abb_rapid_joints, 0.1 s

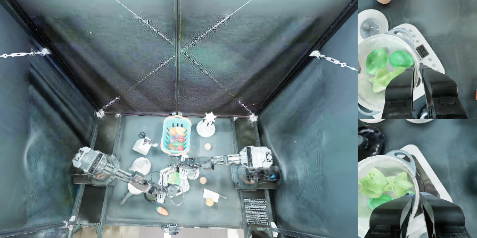R joints -3 8 26 10 24 0, 2 -5 85, -5 51 -86, 98 -13 -14, 6. L joints -19 10 27 36 24 -40, -106 13 88, 4 -59 -80, -99 11 -13, 7. Camera -209 -13 1248, 44 0 -90, 3 -100 1
T_ROB_R: MoveAbsJ [-3.5,8.4,26.1,9.9,23.6,0.1], vmax, fine, tool0;
T_ROB_R: g_MoveTo 5.6;
T_ROB_L: MoveAbsJ [-19.4,9.7,26.5,35.6,23.5,-40.3], vmax, fine, tool0;
T_ROB_L: g_MoveTo 6.8;

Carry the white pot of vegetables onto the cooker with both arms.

T_ROB_R: MoveAbsJ [-3.3,8.5,26.4,9.3,23.1,1.1], vmax, fine, tool0;
T_ROB_R: g_MoveTo 25.9;
T_ROB_L: MoveAbsJ [-19.4,9.8,27.0,37.3,22.5,-40.7], vmax, fine, tool0;
T_ROB_L: g_MoveTo 25.9;
